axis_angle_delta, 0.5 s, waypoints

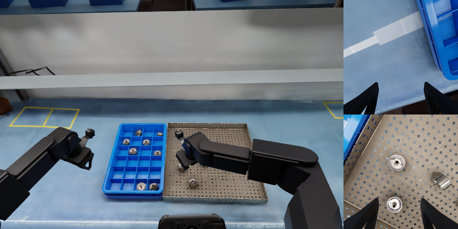R 489 -31 102, 20 9 -98, 51 -86 3, 53. L 470 385 131, 5 -2 -100, -41 -91 0, 59. Camera -20 20 843, 73 2 -68, 0 -100 -3

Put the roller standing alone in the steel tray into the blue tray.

right position: 2.9 -13.2 -0.5; rotation: 0.05 -0.04 -1.00 36.5; gripper: 5.4
left position: 0.0 0.0 0.0; gripper: 6.0
